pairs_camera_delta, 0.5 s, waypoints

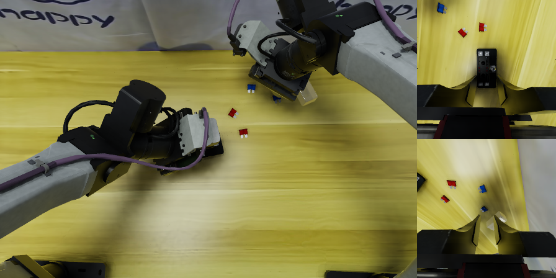R 150 -113 617, -25 4 97, 43 -89 14, 33. L -43 19 619, 68 2 73, 21 95 -22, 50. Camera 629, -1 -23 -97

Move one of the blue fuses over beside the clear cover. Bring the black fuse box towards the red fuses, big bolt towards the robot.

R: position x=+0 y=-15 z=-11 rotation rx=+5.5 ry=+1.6 rz=+26.4 grip=+1 | L: position x=+6 y=-2 z=-2 rotation rx=+0.6 ry=+1.6 rz=+0.7 grip=-15
